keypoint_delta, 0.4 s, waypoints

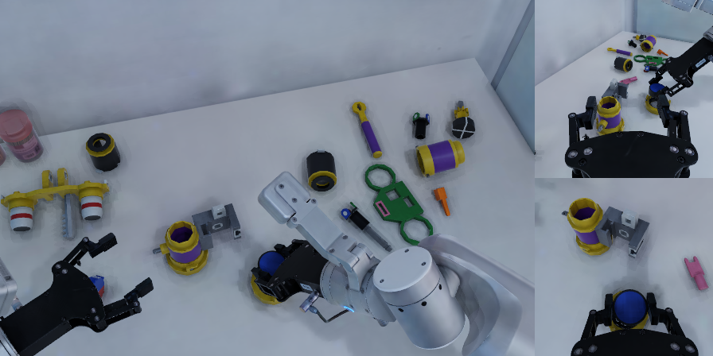R 9 682 302, -54 71 46, 66 1 75, 39. L -167 584 254, 74 9 66, 67 -1 -75, 68. Camera 744, 0 84 54, 100 0 0

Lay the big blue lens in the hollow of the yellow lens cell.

R501508495525500528472499469 L500500500503500497497500503
